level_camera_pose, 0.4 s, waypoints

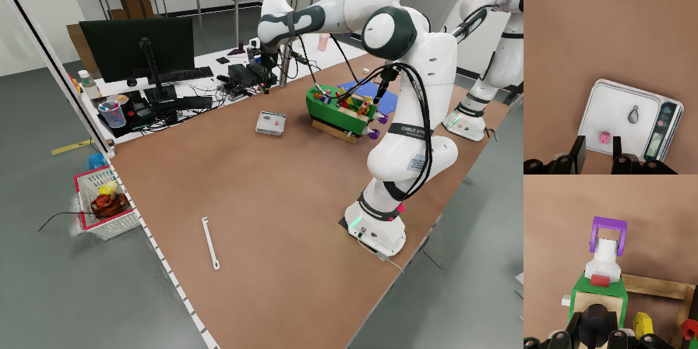R 652 577 1105, 0 100 0, -43 0 -90, 28. L 56 518 1016, -1 100 0, -12 -1 99, 28. Camera 752, 5 74 67, 100 -7 0
R663644526500600500457500410028 L514630504499600500488499599028

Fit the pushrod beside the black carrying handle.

R663644526500600500457500410000 L485629472500600500448500585028
